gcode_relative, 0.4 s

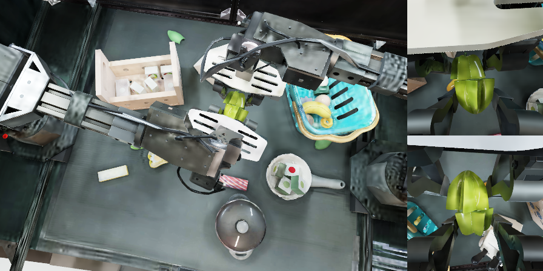R 95 -37 193, 1 0 -100, 20 98 0, 42. L 54 -38 181, 53 -12 -84, -25 -97 -1, 44. Camera -128 -4 720, 24 4 -97, 17 -99 0

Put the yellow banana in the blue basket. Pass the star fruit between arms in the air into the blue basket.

T1 G91 G1 X-0.3 Y-0.2 Z-0.5 A0.1 B-0.1 C0.1 S0.0
T2 G91 G1 X0.7 Y1.0 Z-1.2 A0.1 B0.2 C-0.2 S63.0
